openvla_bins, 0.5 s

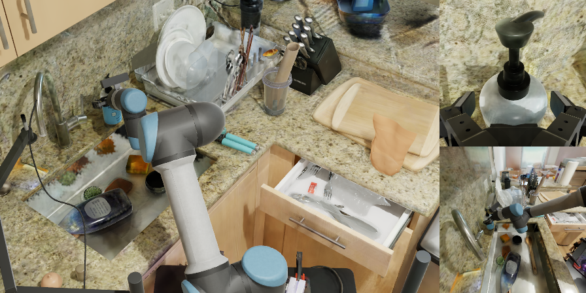R -387 -169 2096, -44 -10 89, 85 -36 38, 85. Camera 1563, 0 -73 -68

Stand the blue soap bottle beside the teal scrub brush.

128 128 128 128 128 127 134
